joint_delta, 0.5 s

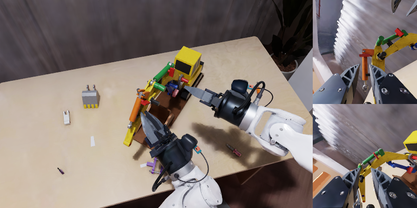R joints -97 -27 73 -119 106 6 12, 445 -118 270, 71 71 0, 42 -43 -80, 27. L joints 87 -89 -31 -88 26 43 80, 405 16 242, 86 36 36, 51 -52 -68, 23. Camera 84 62 819, 52 -12 -84, -23 -97 0

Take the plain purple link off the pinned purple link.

R509513478495442514497501 L524568495366485535454499
